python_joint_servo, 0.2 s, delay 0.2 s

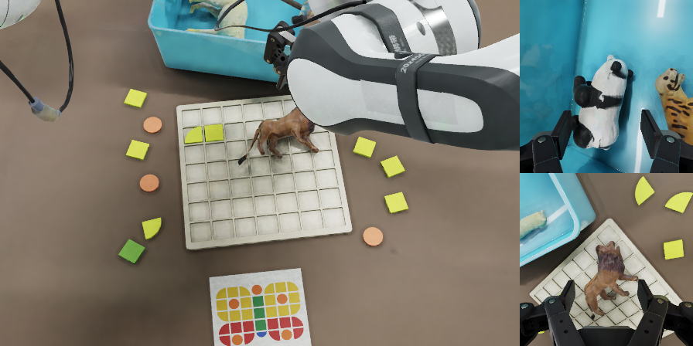R joints 18 16 17 -114 0 138 69, 509 -21 82, 9 15 -99, -52 -84 -17, 72. L joints -8 57 -27 -65 33 146 50, 831 97 41, 47 -18 -87, -88 -10 -46, 67. Camera -2 1 860, 46 3 -89, 7 -100 0
right.servo_j([0.317, 0.280, 0.298, -1.996, -0.007, 2.415, 1.197])
right.gripper.move(0.072)
left.servo_j([-0.138, 0.990, -0.465, -1.134, 0.577, 2.555, 0.874])
left.gripper.move(0.067)

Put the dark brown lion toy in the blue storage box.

right.servo_j([0.421, 0.389, 0.228, -1.924, -0.205, 2.365, 1.372])
left.servo_j([-0.114, 0.895, -0.477, -1.223, 0.539, 2.520, 0.813])
left.gripper.move(0.068)
